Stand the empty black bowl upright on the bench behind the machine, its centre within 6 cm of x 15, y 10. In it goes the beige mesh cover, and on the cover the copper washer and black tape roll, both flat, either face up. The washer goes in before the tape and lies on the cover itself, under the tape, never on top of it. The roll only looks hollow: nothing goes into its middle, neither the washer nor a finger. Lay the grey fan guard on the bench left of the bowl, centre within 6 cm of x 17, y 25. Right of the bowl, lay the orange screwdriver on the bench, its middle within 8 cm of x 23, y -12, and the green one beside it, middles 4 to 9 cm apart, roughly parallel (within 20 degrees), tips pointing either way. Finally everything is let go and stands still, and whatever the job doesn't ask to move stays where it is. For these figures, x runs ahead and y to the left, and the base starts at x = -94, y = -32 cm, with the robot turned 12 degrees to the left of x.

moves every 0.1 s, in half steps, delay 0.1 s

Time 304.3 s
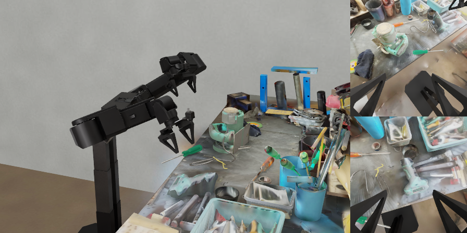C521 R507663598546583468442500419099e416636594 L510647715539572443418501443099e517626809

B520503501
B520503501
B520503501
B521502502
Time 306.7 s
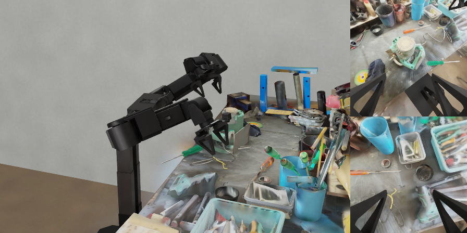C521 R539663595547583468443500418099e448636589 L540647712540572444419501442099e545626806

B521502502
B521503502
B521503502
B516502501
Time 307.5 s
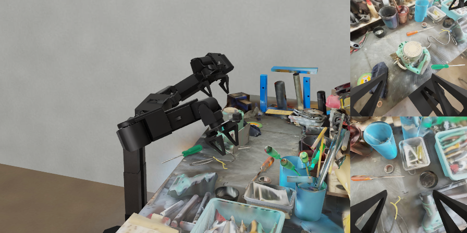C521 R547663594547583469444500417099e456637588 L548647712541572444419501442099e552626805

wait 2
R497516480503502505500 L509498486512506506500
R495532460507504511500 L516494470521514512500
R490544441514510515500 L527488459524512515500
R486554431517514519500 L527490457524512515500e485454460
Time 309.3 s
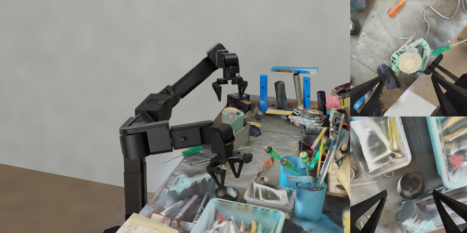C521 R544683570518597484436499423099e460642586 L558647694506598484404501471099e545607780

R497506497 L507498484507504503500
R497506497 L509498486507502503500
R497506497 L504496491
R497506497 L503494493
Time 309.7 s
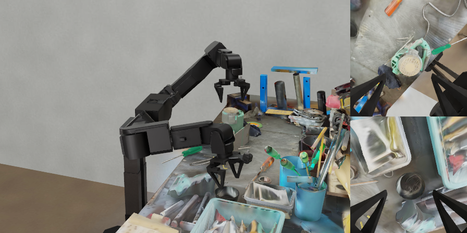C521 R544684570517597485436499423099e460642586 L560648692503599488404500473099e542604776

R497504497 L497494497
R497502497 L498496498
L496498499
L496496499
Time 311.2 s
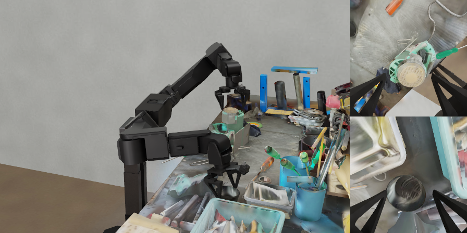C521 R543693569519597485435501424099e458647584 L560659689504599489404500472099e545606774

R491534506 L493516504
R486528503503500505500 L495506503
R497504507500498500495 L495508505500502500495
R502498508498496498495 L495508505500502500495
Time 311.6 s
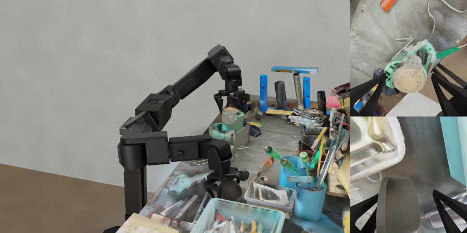C521 R542698569517598486434500425098e458650584 L559660690504599489404500472098e547608774

R504498509500496500492 L495508505500504500492
R502498508500498500492 L493508504500504500492
R503496505500498498492 L495508503500502500492
R503498505500498498492 L497508503500502502492
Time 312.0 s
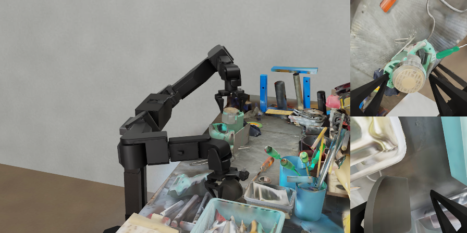C521 R542698570517598486435500424086e458650584 L559660690505599488404501473086e547608774

R503496503500500500492 L497508503500502502492
R500498502500500500492 L498508502502500502492
R502498500500500500492 L497508503502500502492
R500498502500500500494 L496508501502502502492
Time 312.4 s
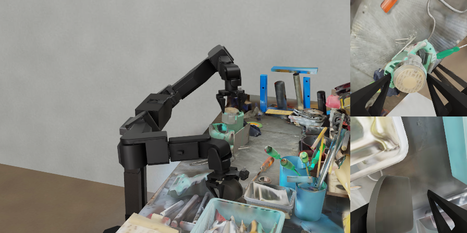C521 R542698570517598486435500424073e458650584 L559660690505599487404501472074e547608775

R511484495 L496488501500502502492
R519470492 L496472501502502502495
R518452490 L500450498500498500495
R516436488 L506430492495496497506
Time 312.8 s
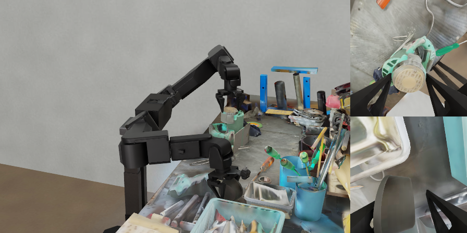C521 R543695570515598487436500423071e459648584 L558659691502600492403499475074e547608775

R509440488 L510426490493496495500e470472496
R506454488 L509434488493496495500
R502476491 L510456491495494495500
R500490492 L513472493497492495500
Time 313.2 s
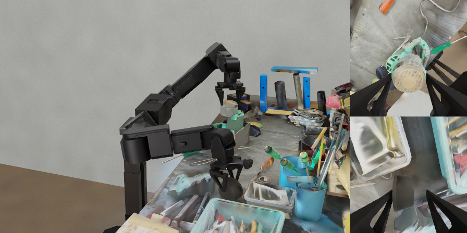C521 R545686569517597486435500424071e460645585 L557650691502599489403500476074e544605774

R501498496 L511480495497494497500
R501498496 L511480495497496497500
R501498496 L511480493495496497500
R501498496 L511480495495494497500
R500498498 L505484497
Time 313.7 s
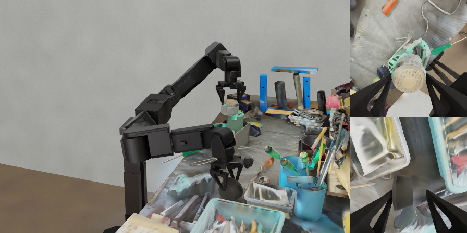C521 R545686569517598486435500424071e460645585 L558649690503599489403500475074e543604774

R500496500 L503490497
L502496498
hold
hold
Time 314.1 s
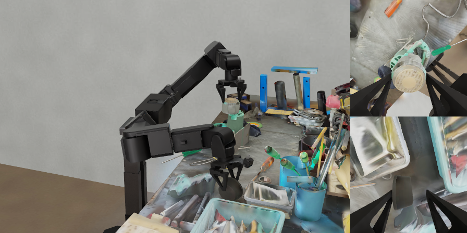C521 R545686568517598486435500424071e460645585 L558648690504599488404500474074e542603774

hold
R502506508505498495500
R504510516508496488500
R502512520509494486500
R499514523511494487500
R497514515507496494500
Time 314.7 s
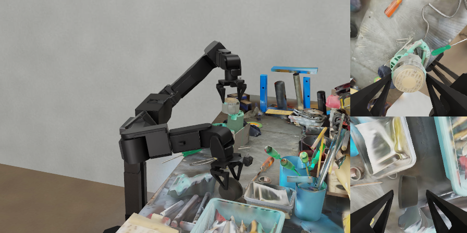C521 R546686571526596492437511423071e458646585 L558648690504599488404500474074e542603774

R496510509
R497508505500498500495
R497510505500498500495
R497510505500498500492
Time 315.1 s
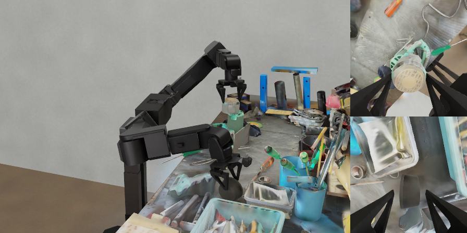C521 R546687572527596493438512422066e457647584 L558648690504599488404500474074e542603774

R497508503500500500492
R498502500500500500492
R498502500500500500492
R500502500500500500492
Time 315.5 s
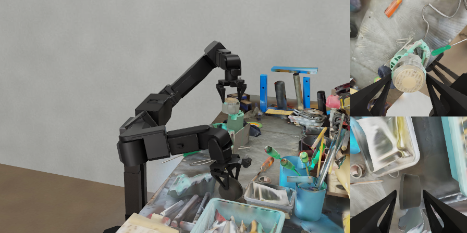C521 R546687573527596494438512422055e457648584 L558648690504599488404500474074e542603774

R500502500500500500492
R500490500500502500492
R500480500500500500492
R502464498498500498492
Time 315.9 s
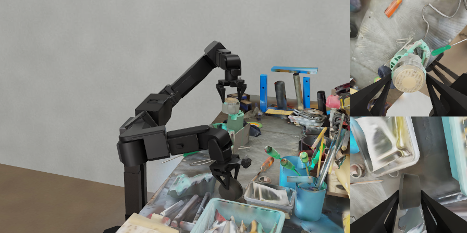C521 R545688573526596495438512422041e457647584 L558648690504599488404500474074e542603774

R503450495498500498492
R507444494497500497492
R510448491497502495495
R506466492495502497495
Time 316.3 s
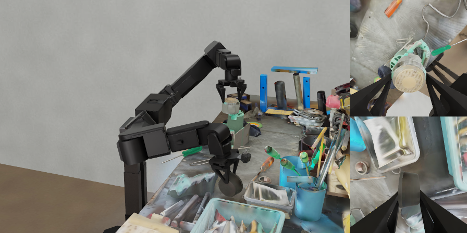C521 R545681574526597496439513422038e457646585 L558648690504599488404500474074e542603774

R504478491495502497506
R505488493
R505490493
R503490493
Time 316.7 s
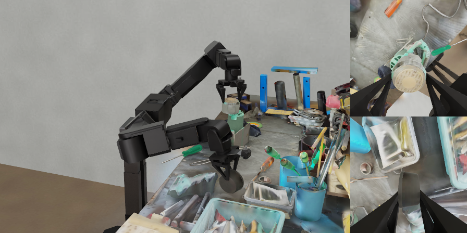C521 R545679573527596495439513422038e457645585 L558648690504599488404500474074e542603774

R503490493
R503492495
R503496497
hold
hold
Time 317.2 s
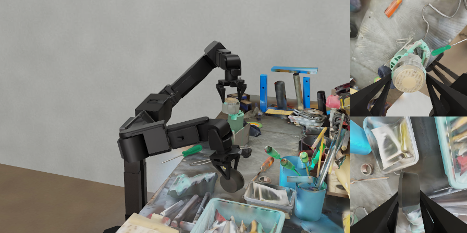C521 R546679573527596494439512422038e458644585 L558648690504599488404500474074e542603774

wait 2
R509486521502500500500 L519500518500498500500
R518474541504498499500 L537500537500496500500
R528464561506492499500 L555500553498490498500
R527466566506490499500 L565500561496486499500
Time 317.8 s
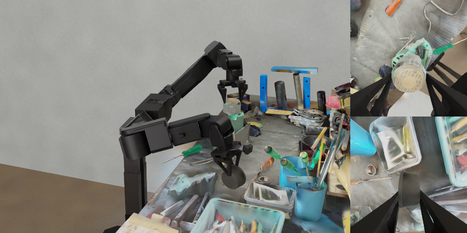C521 R548674577528596496438515423038e460641586 L563649694504599488404501472074e542604777

R526472570506490499500 L563506559495488497500
R527474572508490498500 L561514558496488499500
R529474573508488498500 L556520557496488501500
R529478573508488498500 L558528556496488501500
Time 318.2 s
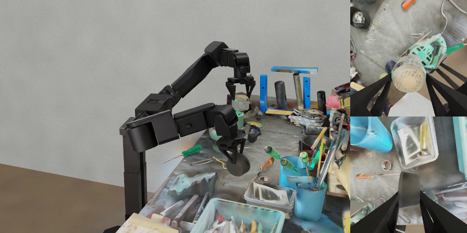C521 R553668588529596501441518421038e464636588 L572649703507599486406502466074e543606785

R529482573508490498500e529466518 L558532554498488500500
R530488575510488500500e531468520 L556534555498486498500
R528488569506488501500 L555538551496486499500
R529484571510490498500 L553540553496486501500
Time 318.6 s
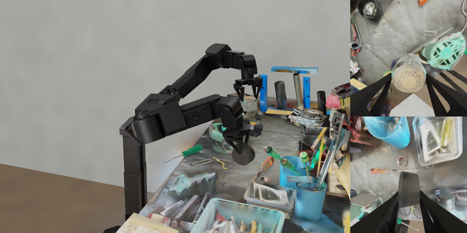C521 R559664601531595508446524419038e470630592 L583653713510598484409503458074e545610792

R529488571510490498500 L550548550496486501500
R531498571510488500500 L550550548496486501500
R531500573512488499500 L546552549498486500500
R531500571512488499500 L546554547498486500500
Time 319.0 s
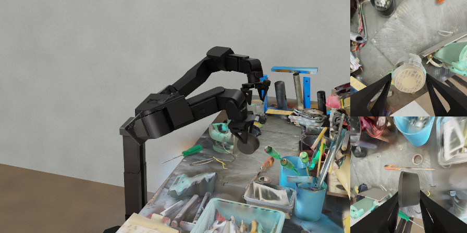C521 R566660615533593516453531417038e477628594 L594661722514597482414503449074e548616799

R531502571512488499500 L543556545496486501500
R533502570512490499500e552522502 L543560545496486501500e507524523
R532504569512490499500e557532499 L544560547498486500500e507524523
R535508570514488499500 L544558547500486500500
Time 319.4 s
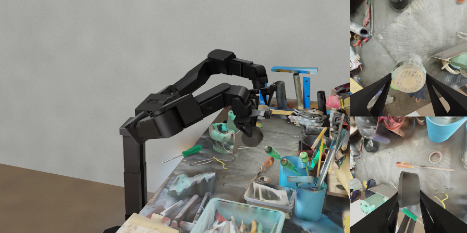C521 R573660629533591525460538416038e486629596 L603671729517597480419502441074e549620803

R532508569514488499500 L545558545496486501500
R532506569514490499500 L546560547496486501500
R530512569514490499500e561544505 L546560549498486500500
R532514569514490499500e565554506 L546558547498488500500
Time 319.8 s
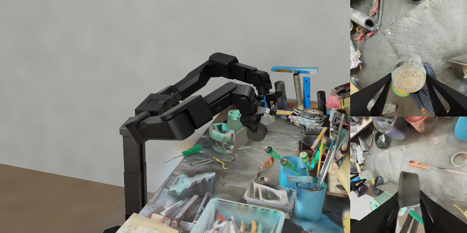C521 R580660642534588533467545417038e496633598 L612680736520596479424502435074e552625806

R533520570514488499500 L548556547498488500500
R528518569515488501500 L549556550498486500500
R528516567515488501500e557548516 L549556552498488500500e516548523
R531522565515490501500e561558517 L547556553498490500500e518552523
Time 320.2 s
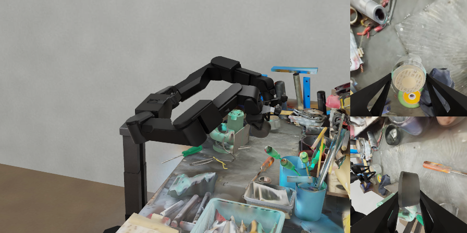C521 R586662654533584542474551418038e507641601 L621690743523595480428503430074e554631809

R532526569515490501500 L536542539484492493500
R528522567515490501500 L527520529477494481500
R527520566514490499500 L509510521474496475500
R529528563513490501500e553558527 L493510506474500475500
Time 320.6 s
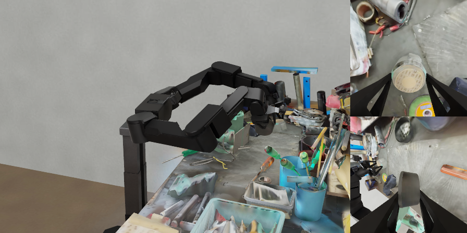C521 R592665666533581549479557420038e517648605 L628694749534589470433501426074e554638814

R527532564513490501500e555562533 L481518496476506477500
R528530569515490501500 L483516496476506475500
R525528564513490501500 L484512500477504479500
R526526562513492501500 L484512502482502484500
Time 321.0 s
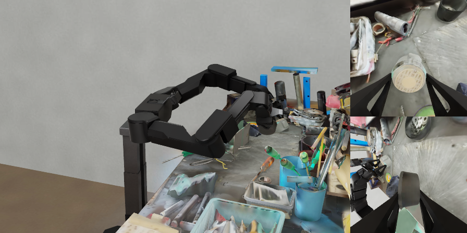C521 R600670680531576557487563423038e527657612 L629694749552571453432500426074e550644824

R526532562513492503500 L485510499490502492500e491530525
R526534562513492503500e540552542 L485508497e495522515
R526534562511494504500e539554544 L493502495
R526538562511494502500 L499496494
